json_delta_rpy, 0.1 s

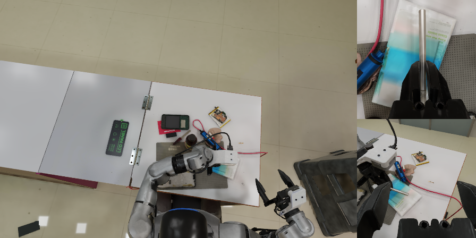R 177 -282 211, 89 36 -27, 36 -93 -4, 84. L 248 -142 50, -3 -50 -86, -100 1 3, 8. Camera 74 36 1017, 35 -1 -94, 2 -100 2

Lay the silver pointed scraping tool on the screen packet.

{"left": {"position": {"x": 2.6, "y": 1.0, "z": -5.3}, "rotation": {"roll": -0.1, "pitch": -0.2, "yaw": 0.2}, "grip": 0.00}}
